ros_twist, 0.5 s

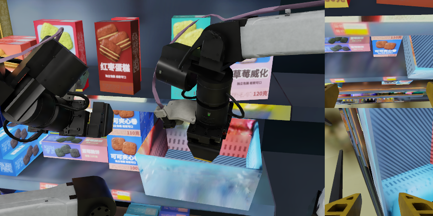R 148 -1 171, 38 3 -93, 91 -20 36, 39. L 107 250 228, 85 -5 -53, -3 -100 4, 94. Camera -406 -3 479, 91 16 -38, 17 -99 -1

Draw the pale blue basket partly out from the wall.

right_twist: {linear: {x: 0.008, y: 0.022, z: -0.047}, angular: {x: -0.12, y: 0.06, z: 0.07}}
right_gripper: {position: 0.038}
left_twist: {linear: {x: 0.000, y: 0.000, z: 0.000}, angular: {x: 0.00, y: 0.00, z: 0.00}}
left_gripper: {position: 0.094}
